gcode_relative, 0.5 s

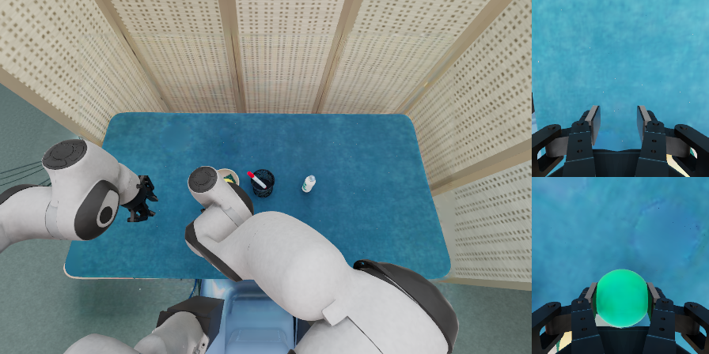R 422 179 72, 2 2 -100, -61 79 0, 43. L 373 371 214, -3 0 -100, 99 12 -3, 36. Camera 249 7 894, 36 4 -93, 13 -99 1

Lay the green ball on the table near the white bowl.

T1 G91 G1 X-6.4 Y-6.8 Z-20.4 A-0.3 B0.1 C0.0 S3.1
T2 G91 G1 X0.0 Y0.0 Z0.0 A0.0 B0.0 C0.0 S35.8
